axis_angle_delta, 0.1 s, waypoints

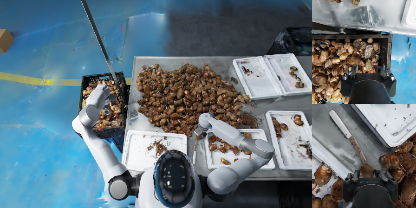R 409 -261 23, 0 0 -100, 72 69 0, 46. L 578 453 114, 1 9 -100, -100 -10 -2, 56. Camera -93 42 1402, 50 2 -86, 1 -100 -2

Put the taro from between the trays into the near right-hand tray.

right position: -2.0 0.0 6.0; rotation: 0.59 -0.01 -0.81 0.2; gripper: 0.0
left position: -0.1 0.0 0.0; rotation: -0.49 0.81 -0.31 0.5; gripper: 5.6
